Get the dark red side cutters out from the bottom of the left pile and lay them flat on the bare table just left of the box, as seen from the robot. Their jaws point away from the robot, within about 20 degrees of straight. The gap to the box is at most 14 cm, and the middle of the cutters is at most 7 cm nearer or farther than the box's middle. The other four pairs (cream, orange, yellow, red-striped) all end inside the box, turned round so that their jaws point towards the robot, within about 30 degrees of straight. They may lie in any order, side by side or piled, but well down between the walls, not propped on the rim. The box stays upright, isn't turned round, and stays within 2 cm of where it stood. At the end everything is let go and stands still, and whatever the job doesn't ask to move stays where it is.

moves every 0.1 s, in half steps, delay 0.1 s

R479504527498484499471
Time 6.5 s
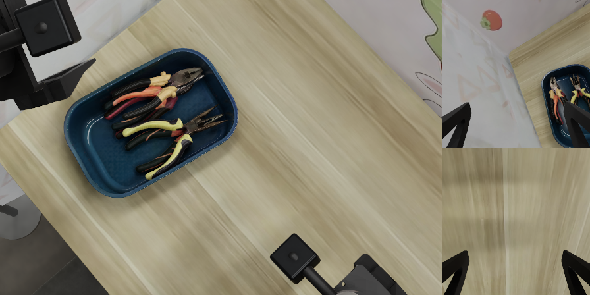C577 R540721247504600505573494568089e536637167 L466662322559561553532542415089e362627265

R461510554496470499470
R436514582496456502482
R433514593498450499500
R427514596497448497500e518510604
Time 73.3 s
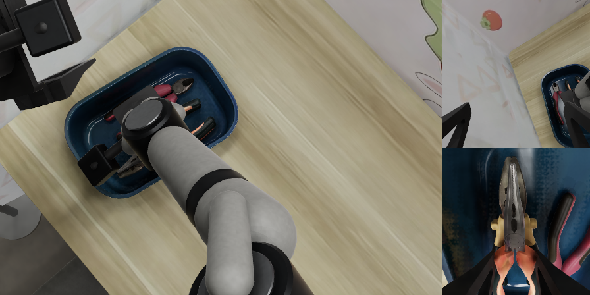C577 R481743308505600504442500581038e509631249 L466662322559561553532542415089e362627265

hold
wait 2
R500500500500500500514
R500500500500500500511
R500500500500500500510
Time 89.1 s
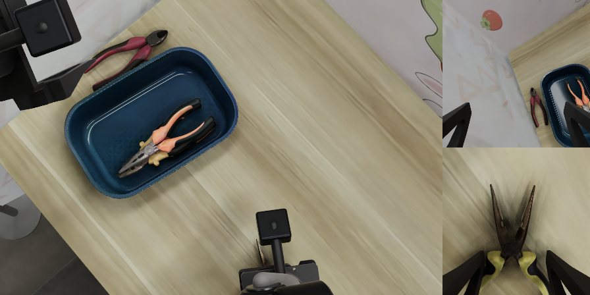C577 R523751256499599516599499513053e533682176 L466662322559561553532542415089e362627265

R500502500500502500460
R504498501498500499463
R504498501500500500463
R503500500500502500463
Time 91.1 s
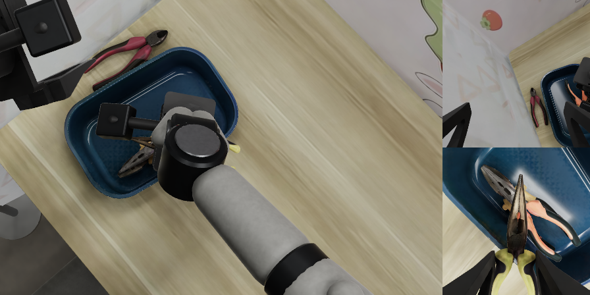C577 R488730302484599504515498599038e532642230 L466662322559561553532542415089e362627265

R420506579498428499490
R426508573500428500490
R450522536499444502490
R474528509497458500490
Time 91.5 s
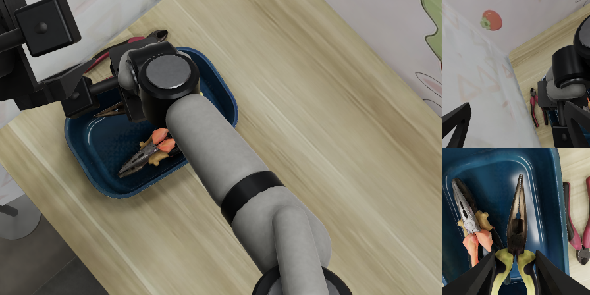C577 R474731320486599496461498592038e519645246 L466662322559561553532542415089e362627265

R490524494497474500490
R500518494498484499490
R498510493498492499490
R494506495
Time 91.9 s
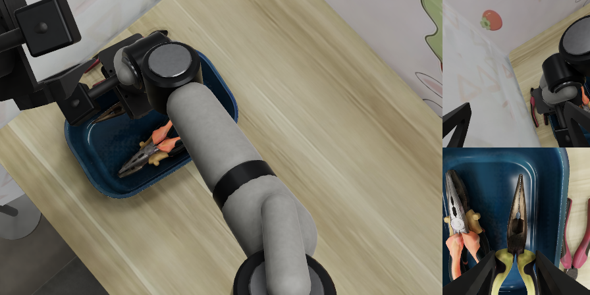C577 R473735321487599494447498585038e516648249 L466662322559561553532542415089e362627265

R493502496
R494502495
R497504495
R497504495
R495502496
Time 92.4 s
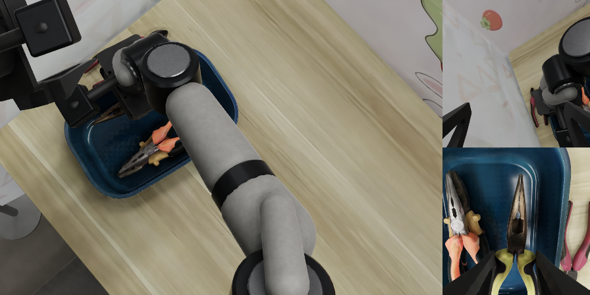C577 R472735321487599493447499585038e515649249 L466662322559561553532542415089e362627265

hold
hold
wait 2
R500516500500496500490
R500534500
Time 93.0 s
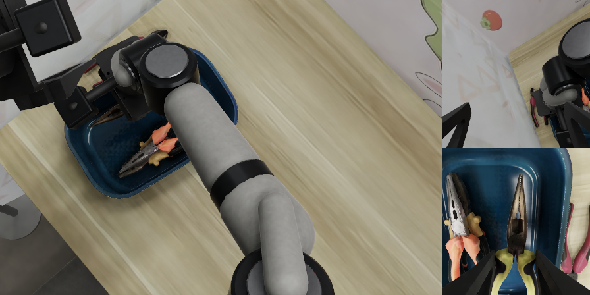C577 R472735320487599493446499584038e515649249 L466662322559561553532542415089e362627265

R498546499499494502490
R496548499500494503490
R495540503503494503490
R493536502
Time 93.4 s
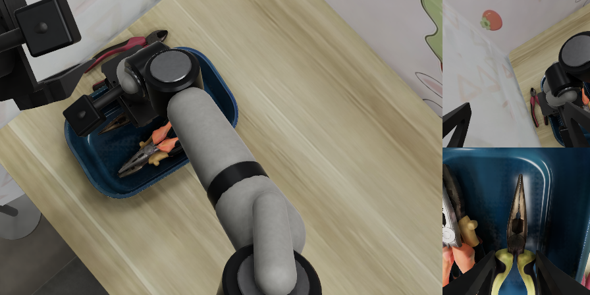C577 R473744320488599491443501582038e513654250 L466662322559561553532542415089e362627265

R495526503502496501490
R495520503
R495508503
R495502503
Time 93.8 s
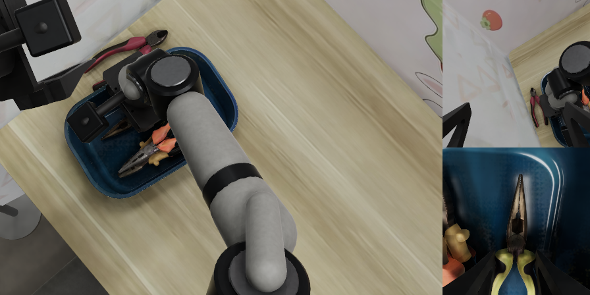C577 R473749319489599491441501581038e511657251 L466662322559561553532542415089e362627265

R497498503
R497498503
R497500503
hold
hold
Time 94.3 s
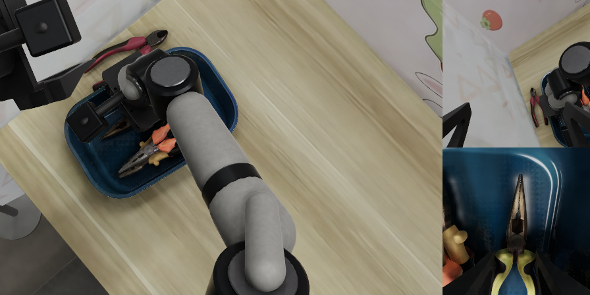C577 R472749320488599491441500581038e511657251 L466662322559561553532542415089e362627265

hold
R500500500500500500514
R500500500500500500509
R500500500500500500508
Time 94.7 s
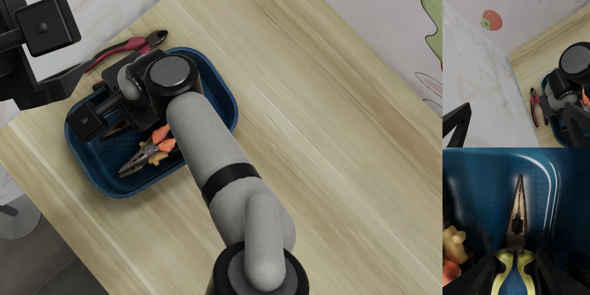C577 R472749320488599491441500581041e511657251 L466662322559561553532542415089e362627265

hold
hold
hold
R504462501
R508424499
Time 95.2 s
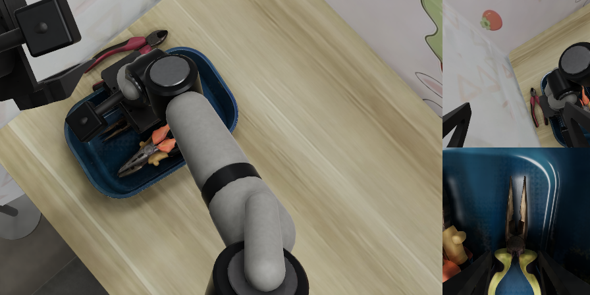C577 R472749320488599491441500581045e511657251 L466662322559561553532542415089e362627265

R506386502
R517380504500504494500
R518404500498504496500
R516426500
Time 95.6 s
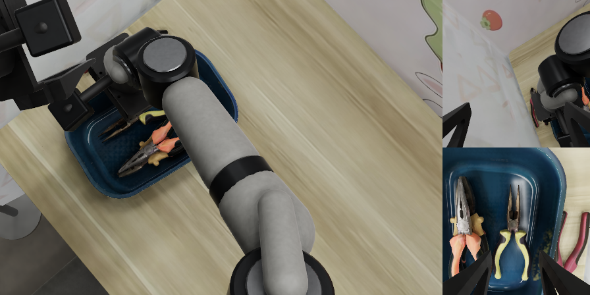C577 R470732320486599491440499580045e515647249 L466662322559561553532542415089e362627265

R514454499
R511468499
R506482500
R504490498
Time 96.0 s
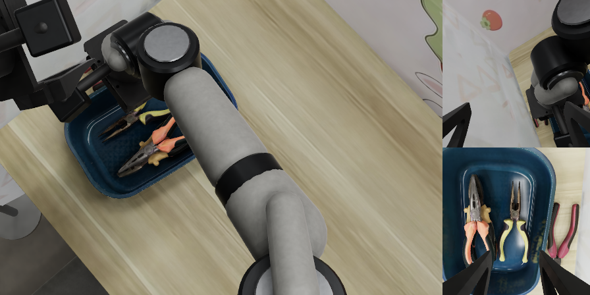C577 R471721320487599491440499580045e517641248 L466662322559561553532542415089e362627265

R506496500
R506496500
R506494500
R506494500
R503496500
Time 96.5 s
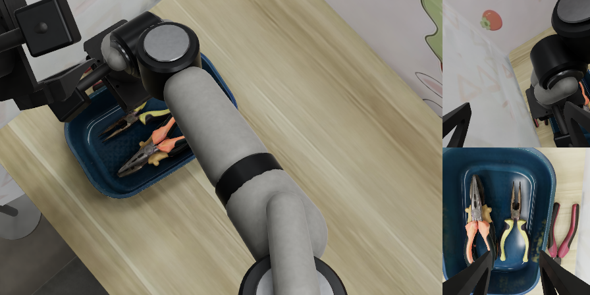C577 R471721320487599491440499580045e517641248 L466662322559561553532542415089e362627265

hold
hold
hold
hold
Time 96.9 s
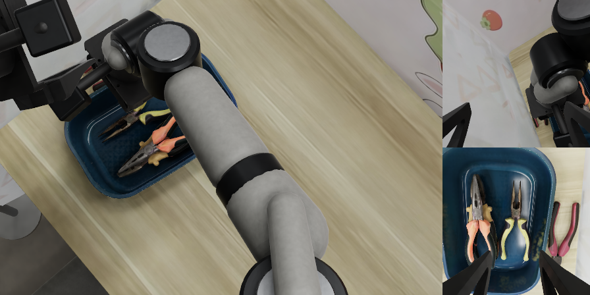C577 R472720320487599491441499580045e517640247 L466662322559561553532542415089e362627265

hold
hold
hold
hold
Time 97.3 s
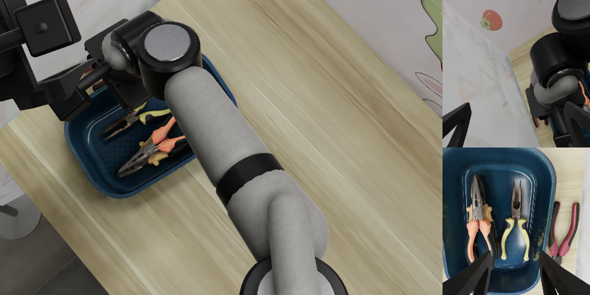C577 R472720320487599491441500580045e517640247 L466662322559561553532542415089e362627265

hold
hold
hold
hold
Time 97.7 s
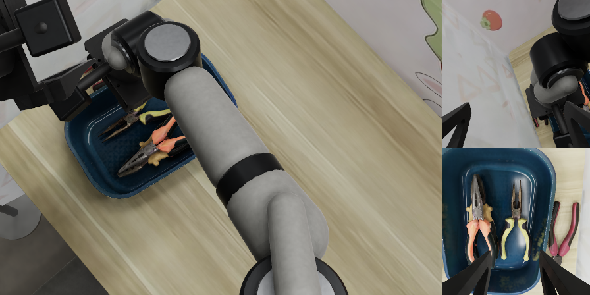C577 R472720320487599491441500580045e517640247 L466662322559561553532542415089e362627265

hold
hold
hold
hold
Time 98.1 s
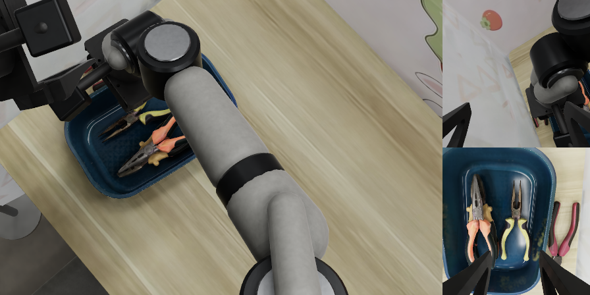C577 R472720320487599491441500580045e517640247 L466662322559561553532542415089e362627265

done
